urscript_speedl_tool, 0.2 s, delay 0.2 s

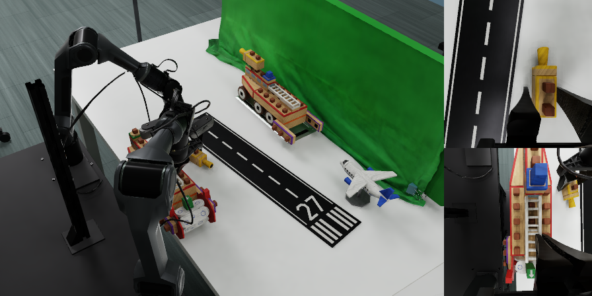R -123 849 855, -14 97 18, 83 1 56, 5. L -92 976 1054, 26 94 -22, -66 0 -75, 52. Camera 994, 0 67 74, 100 0 0

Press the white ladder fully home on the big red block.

speedl(in_tool([-0.005, 0.004, -0.003, 0.00, 0.00, 0.00]), a=5) # right
rq_move(255) # right
speedl(in_tool([0.000, 0.000, 0.000, 0.00, 0.00, 0.00]), a=5) # left
rq_move(119) # left
